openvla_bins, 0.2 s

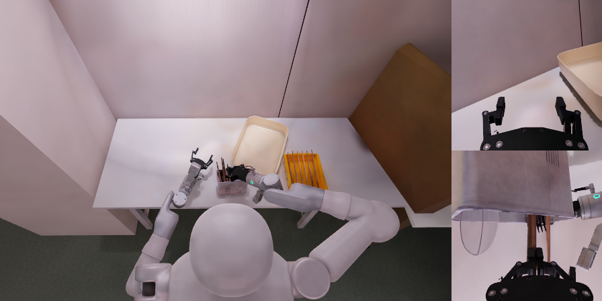R 15 85 1128, -63 -18 75, -69 58 -44, 3. L -108 18 1258, 39 -81 43, 90 44 2, 69. Camera 1206, 0 -54 -84

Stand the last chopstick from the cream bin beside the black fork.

128 127 128 128 128 128 0 128 128 128 128 128 128 255
